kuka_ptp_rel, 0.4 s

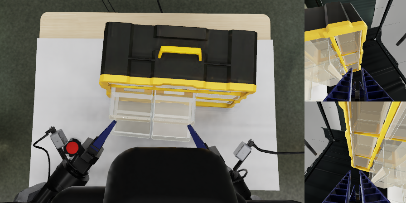R joints 19 -39 48 -91 -20 -64 -22, 217 -106 253, 84 47 26, 30 -1 -95, 21. L joints 7 47 -62 -91 35 -65 28, 229 100 249, 78 -57 25, -29 2 96, 22. Camera 134 -5 1233, 16 0 -99, 0 -100 0

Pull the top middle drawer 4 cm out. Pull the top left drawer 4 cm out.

R: PTP_REL {A1 -11.37, A2 4.03, A3 -3.01, A4 9.72, A5 1.32, A6 -4.82, A7 1.91}
R: GRIP(22.4)
L: PTP_REL {A1 -10.30, A2 -5.69, A3 2.97, A4 11.86, A5 -2.48, A6 -5.23, A7 -3.72}
L: GRIP(22.5)
